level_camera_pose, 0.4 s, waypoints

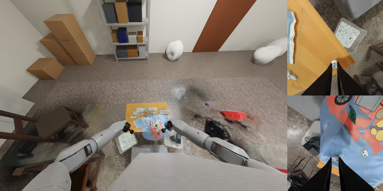R 277 1049 196, 2 100 -5, -55 5 83, 16. L -213 1048 188, 2 100 0, -58 1 -82, 11. Base. Camera 1072, -1 84 54, 100 2 0
R569762299502600495445505583016 L447762297502600500442501418011 B500500500

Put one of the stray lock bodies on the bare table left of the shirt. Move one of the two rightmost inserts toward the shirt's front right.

R569763299502600495445505583011 L447764297502600499443501418006
